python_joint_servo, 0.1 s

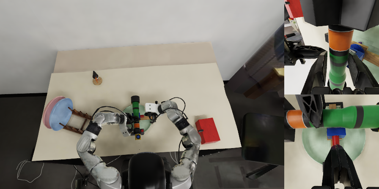R joints -67 -39 47 22 23 27 66, 337 -23 100, 2 68 -74, 100 0 2, 0. L joints -69 54 -57 19 27 -57 -31, 306 35 105, 17 -71 -68, -2 69 -72, 30. Camera 29 24 1023, 43 -3 -90, -3 -100 1
right.servo_j([-1.174, -0.675, 0.827, 0.384, 0.404, 0.471, 1.160])
right.gripper.move(0.000)
left.servo_j([-1.204, 0.945, -0.990, 0.336, 0.464, -0.990, -0.539])
left.gripper.move(0.030)

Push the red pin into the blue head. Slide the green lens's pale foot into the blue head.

right.servo_j([-1.134, -0.797, 0.761, 0.298, 0.470, 0.473, 1.215])
left.servo_j([-1.166, 0.981, -0.982, 0.199, 0.420, -0.826, -0.607])
left.gripper.move(0.000)
